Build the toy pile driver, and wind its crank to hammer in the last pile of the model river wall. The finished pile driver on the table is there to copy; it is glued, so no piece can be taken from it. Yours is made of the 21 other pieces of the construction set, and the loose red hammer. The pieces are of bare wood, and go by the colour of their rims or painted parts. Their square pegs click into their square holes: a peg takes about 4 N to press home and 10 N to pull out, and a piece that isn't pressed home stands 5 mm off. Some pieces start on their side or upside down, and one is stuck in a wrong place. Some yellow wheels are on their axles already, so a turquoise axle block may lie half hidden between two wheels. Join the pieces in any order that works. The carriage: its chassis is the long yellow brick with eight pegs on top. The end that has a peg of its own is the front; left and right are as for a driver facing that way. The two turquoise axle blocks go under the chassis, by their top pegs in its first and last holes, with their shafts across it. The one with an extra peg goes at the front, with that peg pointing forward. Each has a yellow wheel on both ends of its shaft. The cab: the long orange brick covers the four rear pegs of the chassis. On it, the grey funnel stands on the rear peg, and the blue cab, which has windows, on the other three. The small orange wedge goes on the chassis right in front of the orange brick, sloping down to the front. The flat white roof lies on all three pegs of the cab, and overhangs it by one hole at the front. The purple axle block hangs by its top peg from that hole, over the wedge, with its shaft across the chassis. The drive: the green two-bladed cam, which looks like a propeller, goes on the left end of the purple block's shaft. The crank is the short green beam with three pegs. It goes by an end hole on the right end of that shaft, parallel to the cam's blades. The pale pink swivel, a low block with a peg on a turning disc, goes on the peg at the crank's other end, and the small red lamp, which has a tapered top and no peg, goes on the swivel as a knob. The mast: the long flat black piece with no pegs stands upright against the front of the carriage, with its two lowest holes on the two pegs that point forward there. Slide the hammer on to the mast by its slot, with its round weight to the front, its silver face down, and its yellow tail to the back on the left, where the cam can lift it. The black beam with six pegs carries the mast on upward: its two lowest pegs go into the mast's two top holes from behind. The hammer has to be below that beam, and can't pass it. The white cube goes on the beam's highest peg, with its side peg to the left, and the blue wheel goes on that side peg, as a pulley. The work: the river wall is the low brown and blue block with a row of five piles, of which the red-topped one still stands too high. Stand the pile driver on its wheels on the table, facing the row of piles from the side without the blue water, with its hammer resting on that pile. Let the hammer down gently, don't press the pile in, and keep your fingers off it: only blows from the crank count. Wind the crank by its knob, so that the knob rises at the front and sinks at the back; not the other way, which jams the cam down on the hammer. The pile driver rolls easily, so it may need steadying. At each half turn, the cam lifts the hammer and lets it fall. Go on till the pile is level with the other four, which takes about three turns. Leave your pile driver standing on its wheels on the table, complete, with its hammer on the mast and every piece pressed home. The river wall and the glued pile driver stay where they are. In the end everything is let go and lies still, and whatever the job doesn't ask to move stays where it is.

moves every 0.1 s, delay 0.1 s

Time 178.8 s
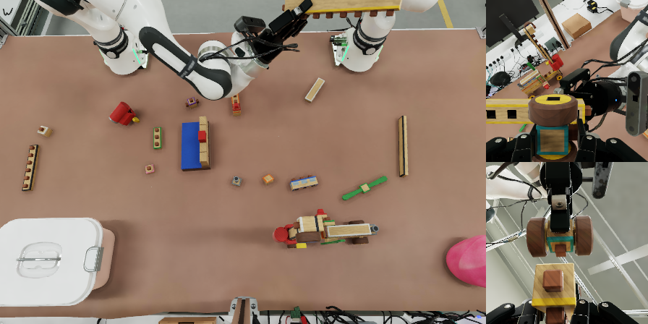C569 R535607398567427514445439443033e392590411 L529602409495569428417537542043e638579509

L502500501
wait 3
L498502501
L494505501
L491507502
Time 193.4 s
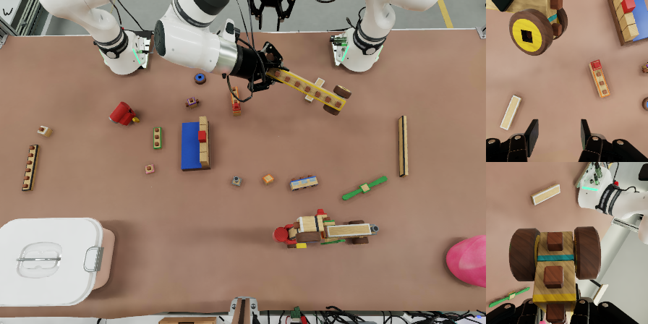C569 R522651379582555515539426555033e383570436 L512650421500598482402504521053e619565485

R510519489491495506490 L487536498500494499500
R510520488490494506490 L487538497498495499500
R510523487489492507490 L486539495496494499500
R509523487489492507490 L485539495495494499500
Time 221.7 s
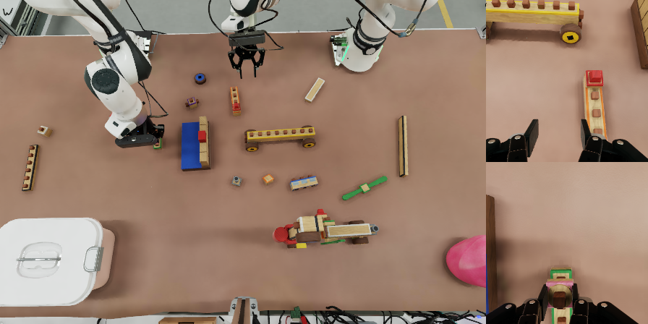C569 R403720360499600500401499488031e364568430 L496705421506586450401501489053e585575433

R501511500
R502511499
R502510499
R503510499
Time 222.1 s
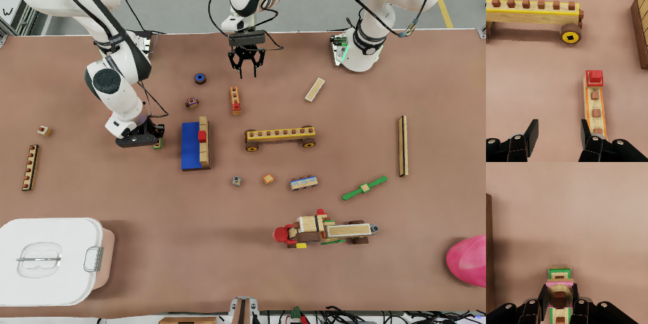C569 R403721361498600500401498488031e364568430 L496705421506586450401501489053e585575433

R503509499
R503508499
R503508499
R503508499
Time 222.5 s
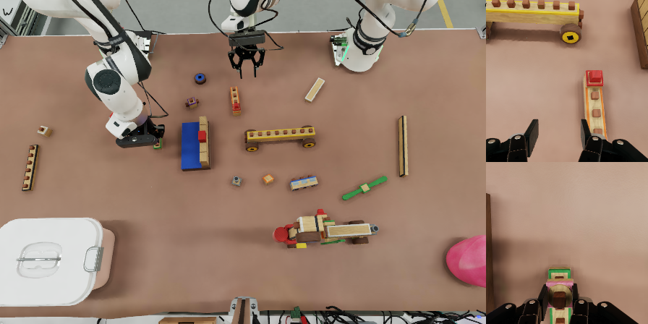C569 R403721361499600499401499488031e364569429 L496705421506586450401501489053e585575433

R502507499
R502506499
R502503499
R501501498
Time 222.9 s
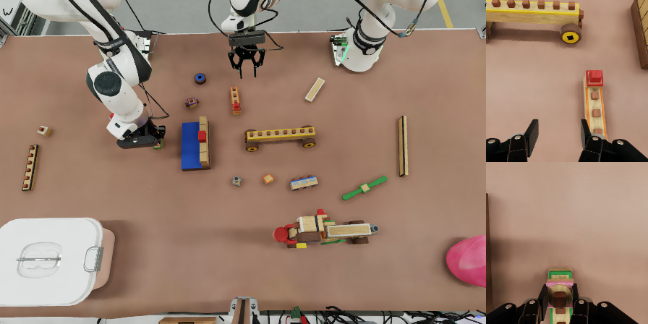C569 R403723361500600500401500488031e364570428 L496705421506586450401501489053e585575433

R501499498
R501499498
hold
R500501499
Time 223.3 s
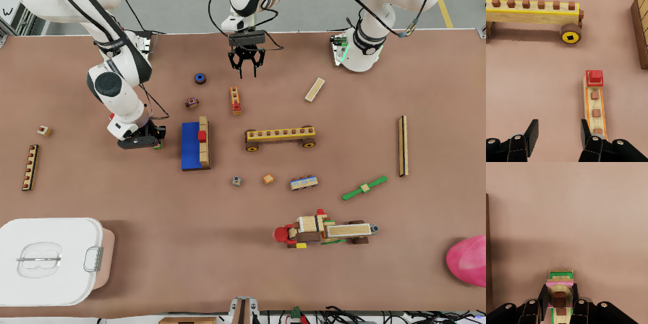C569 R403724361500600499401500489031e364570427 L496705421506586450401501489053e585575433

hold
R499503500
R500503500
R500504500
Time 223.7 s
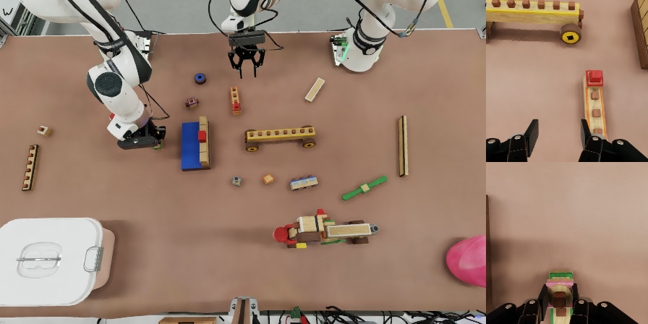C569 R403724360499600499401499488031e364570427 L496705421506586450401501489053e585575433

R501504500
R501504501
R501504501
R500503500
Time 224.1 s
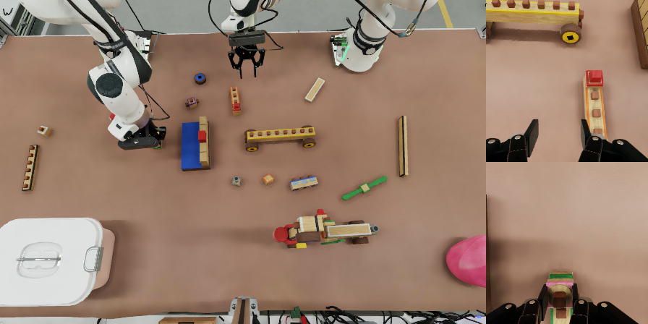C569 R403724360499600500401499488031e364570426 L496705421506586450401501489053e585575433

R500502500
hold
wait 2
R500500500499500499490
hold
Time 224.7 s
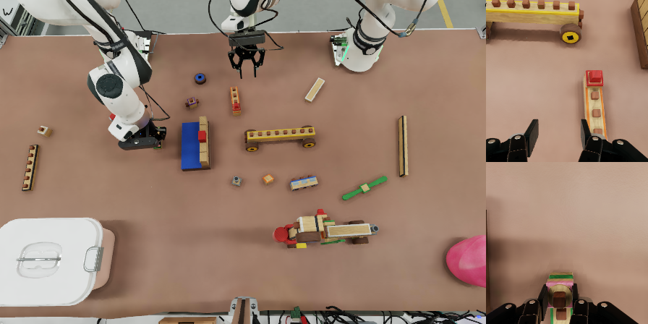C569 R403725360500600499401500489031e364571426 L496705421506586450401501489053e585575433

R500500501
R499501502
R498504504
R497506506
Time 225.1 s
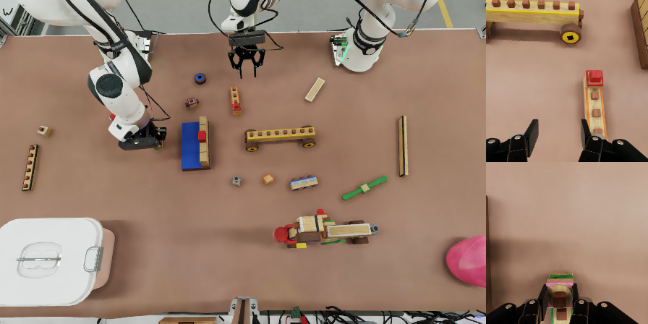C569 R404725360500600499401500489031e364571425 L496705421506586450401501489053e585575433

R497508508501500500490
R497507508
R497507508
R497506508
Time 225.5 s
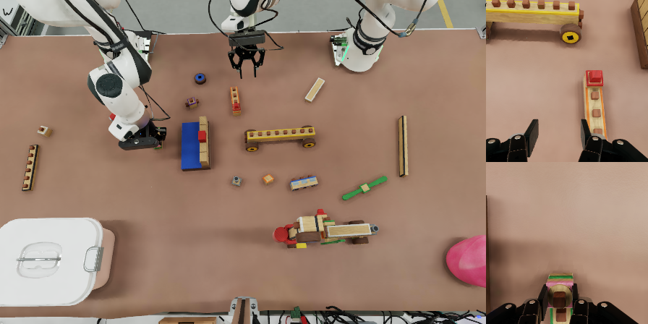C569 R404726360501600498401501488031e364571425 L496705421506586450401501489053e585575433

R497506508
R497506508
R497506508
R497505507
R499503503
R501500499500500500490
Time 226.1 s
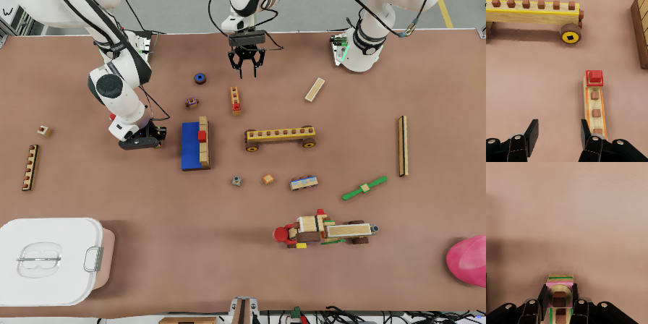C569 R403727361501600499401500488031e364571425 L496705421506586450401501489053e585575433

R501499498
R501499498
R501499498
R501499498
R501499498
R501499498
R501499498
R501499498
R501499498
R501499498
R501499498
R501499498
R501499498
R501499498
R500499499
R500499501
R500499501500500500533
R500499501500500500533
R500499501500500500533
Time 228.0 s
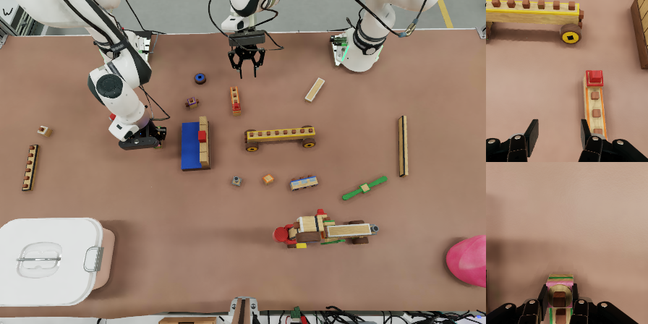C569 R403727361501600499401500488038e364571425 L496705421506586450401501489053e585575433

R500499501500500500525
R500498500500500500513
hold
hold
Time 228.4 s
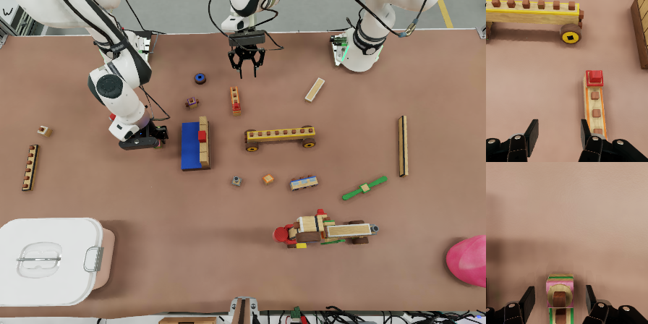C569 R403727361501600499401500488063e364571424 L496705421506586450401501489053e585575433

hold
hold
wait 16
R499493501
R499485501
